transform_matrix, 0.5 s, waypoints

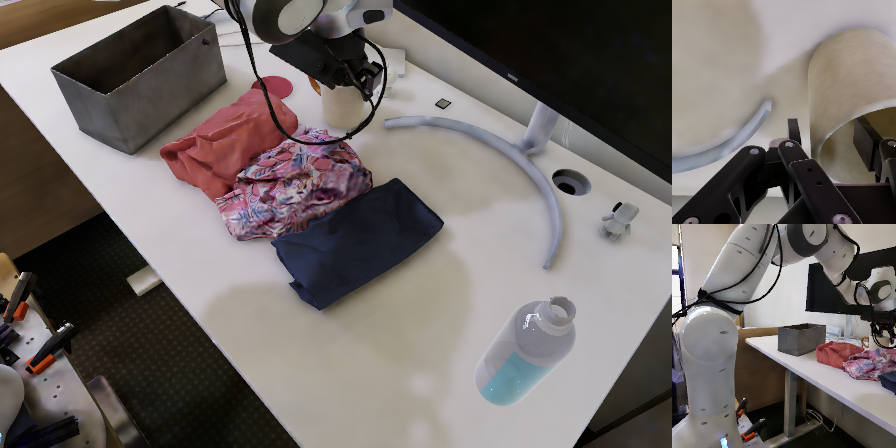R 780 -45 86, 37 1 -93, -3 100 0, 44. Camera 232 -529 582, 46 44 -78, 72 -70 3
matrix: -0.927 -0.029 0.374 0.780 -0.028 1.000 0.010 -0.045 -0.374 -0.001 -0.927 0.086; gripper: 0.044

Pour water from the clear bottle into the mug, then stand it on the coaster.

matrix: -0.927 -0.028 0.375 0.778 -0.026 1.000 0.011 -0.045 -0.375 0.001 -0.927 0.087
